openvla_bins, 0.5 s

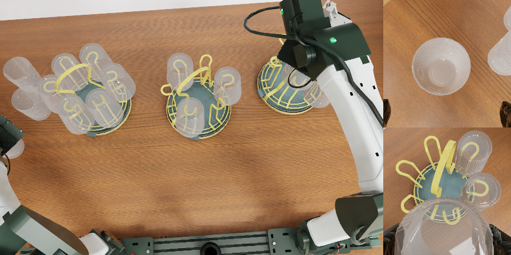R 260 -154 705, 35 -18 92, 81 55 -20, 68. L -488 36 790, -42 -11 90, 66 -72 22, 93. Camera 903, -2 -34 -94

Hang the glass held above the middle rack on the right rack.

128 128 129 128 128 128 75 128 127 128 128 127 128 255
